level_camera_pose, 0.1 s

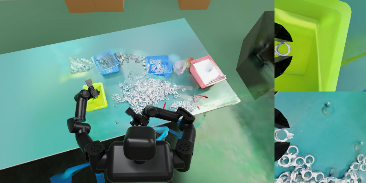R -59 1251 418, -33 91 25, 60 0 80, 29. L -425 1284 690, -17 91 37, 91 0 41, 29. Camera 1307, -2 87 49, 100 2 0
R485813354467591525560500580029 L394821422483591537591500541029

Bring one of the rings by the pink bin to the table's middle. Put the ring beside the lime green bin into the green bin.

R482816352466591523558500582000 L394821422483591537591500541000
